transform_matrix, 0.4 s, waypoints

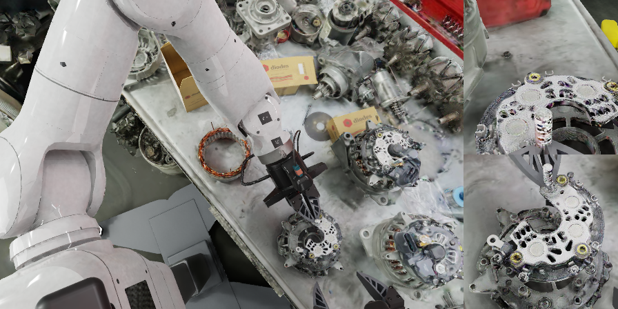R 341 -120 170, 12 63 -77, 98 -20 -1, 79. L 374 9 110, 15 -88 -45, -99 -13 -7, 8. Camera 193 39 762, 12 26 -96, 91 -42 0
right matrix: 0.157 0.980 0.124 0.341 0.750 -0.200 0.630 -0.120 0.642 -0.006 -0.766 0.170; gripper: 0.079
left matrix: 0.002 -0.989 0.151 0.374 -0.458 -0.135 -0.879 0.009 0.889 -0.068 -0.453 0.110; gripper: 0.008

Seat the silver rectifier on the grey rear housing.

right matrix: 0.158 0.979 0.131 0.343 0.747 -0.205 0.632 -0.128 0.646 -0.002 -0.763 0.171; gripper: 0.080
left matrix: 0.021 -0.989 0.145 0.371 -0.434 -0.140 -0.890 0.001 0.901 -0.044 -0.432 0.106; gripper: 0.000
